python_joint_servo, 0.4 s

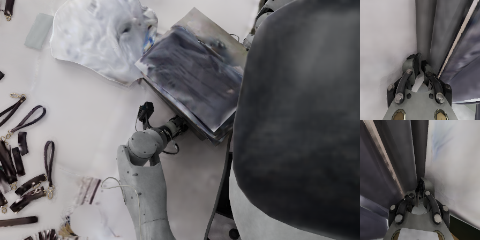R joints -70 4 3 -109 36 -25 3, 162 -301 12, 37 62 -69, -36 -59 -72, 0. L joints 40 -84 -12 -64 -6 4 -58, 258 -137 8, -38 -63 -68, -34 -59 73, 0. Camera 217 62 944, 6 -21 -98, -96 -27 0
right.servo_j([-1.220, 0.066, 0.052, -1.911, 0.622, -0.428, 0.053])
right.gripper.move(0.000)
left.servo_j([0.701, -1.461, -0.213, -1.114, -0.110, 0.068, -1.004])
left.gripper.move(0.000)

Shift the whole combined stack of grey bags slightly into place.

right.servo_j([-1.226, 0.058, 0.048, -1.883, 0.619, -0.475, 0.061])
left.servo_j([0.701, -1.455, -0.216, -1.107, -0.120, 0.037, -1.012])
